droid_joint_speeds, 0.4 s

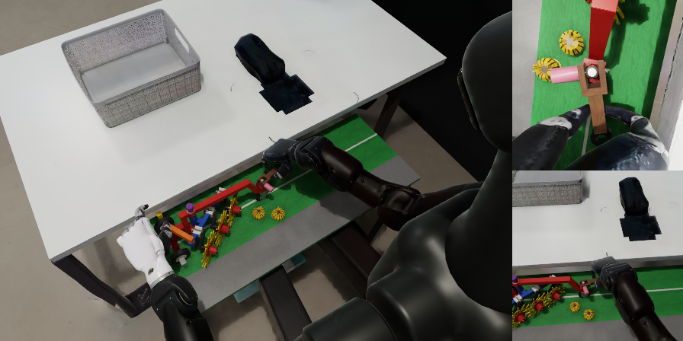R joints -38 11 15 26 -87 11 47, 485 32 -43, -3 21 -98, 97 23 2, 13, tips 0 92 166, -1 128 182, -14 93 121, -32 100 124, -51 106 119. L joints -1 37 -3 -3 25 8 13, 450 362 72, 73 -43 -52, 68 40 62, 51, tips -4 89 165, -5 159 169, 12 111 112, 28 109 113, 48 110 110. Camera -14 345 882, 48 -26 -84, -47 -88 0

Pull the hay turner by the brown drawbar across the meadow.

[0.11, -0.06, -0.04, -0.19, -0.05, 0.08, 0.08, 1.00, 0.000, 0.000, 0.000, 0.000, 0.000, 0.000, 0.000, 0.000, 0.000, 0.000, 0.000, 0.000, 0.000, 0.000, 0.000, 0.00, 0.00, 0.00, 0.00, 0.00, 0.00, 0.00, 0.40, 0.000, 0.000, 0.000, 0.000, 0.000, 0.000, 0.000, 0.000, 0.000, 0.000, 0.000, 0.000, 0.000, 0.000, 0.000]
